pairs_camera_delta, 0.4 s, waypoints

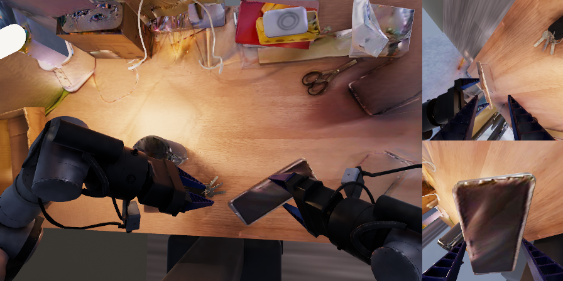R 145 108 687, -45 -23 86, 44 78 44, 78. L -13 110 659, 73 34 59, -35 -56 75, 45. Camera 849, -17 -6 -98

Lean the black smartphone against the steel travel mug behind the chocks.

R: position x=-26 y=-4 z=-9 rotation rx=+3.4 ry=-3.7 rz=+0.9 grip=-15 | L: position x=-3 y=-9 z=-21 rotation rx=-3.6 ry=+0.2 rz=-2.3 grip=-1
